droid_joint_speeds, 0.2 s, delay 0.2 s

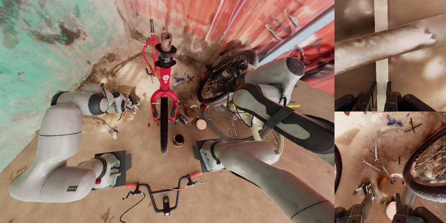R joints 2 -42 -9 -165 -2 140 -19, 388 -423 566, 32 5 -95, 24 -97 3, 41. L joints -9 73 1 -101 -8 174 68, 539 337 13, 1 -1 -100, -93 -36 0, 18. Camera 102 -11 1106, 30 -9 -95, -12 -99 6

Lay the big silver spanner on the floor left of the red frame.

[0.05, 0.23, -0.03, 0.06, -0.01, 0.10, -0.07, 0.54, 0.11, -0.04, -0.01, -0.08, 0.03, 0.05, 0.08, 1.00]
